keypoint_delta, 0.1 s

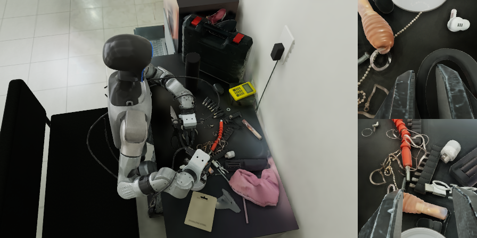R 90 918 390, 50 52 69, 80 3 -60, 29. L 45 992 504, 10 59 -80, -99 1 -12, 10. Camera 1056, 0 85 52, 100 0 0

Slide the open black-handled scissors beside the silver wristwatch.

R509505532447523497451521523 L558500480482498500462498492
